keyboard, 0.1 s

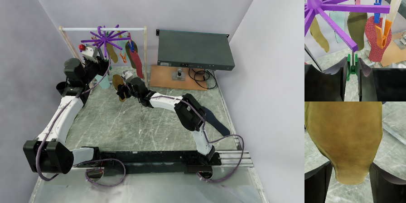R -180 709 516, -79 28 55, 60 14 79, 58. L -223 501 543, 40 1 92, 92 -1 -40, 14. Camera 856, 2 85 52, 100 -2 0

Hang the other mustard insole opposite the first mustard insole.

R> a1 w2 x40 L> x14
